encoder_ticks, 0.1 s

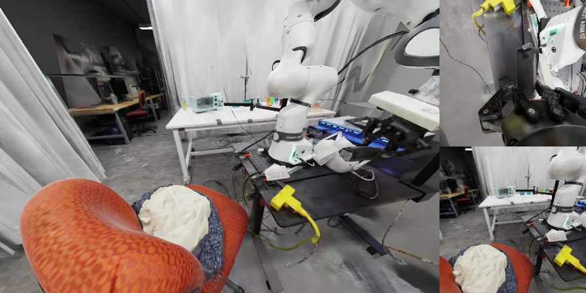R joints -102 29 -138 -163 27 119 -79, 134 -226 141, -5 30 -95, 9 95 30, 45. Camera -407 -482 373, 14 87 -47, 98 -18 -5
886,2382,480,191,2360,3400,1147,45

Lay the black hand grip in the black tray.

930,2495,443,263,2366,3222,1199,5
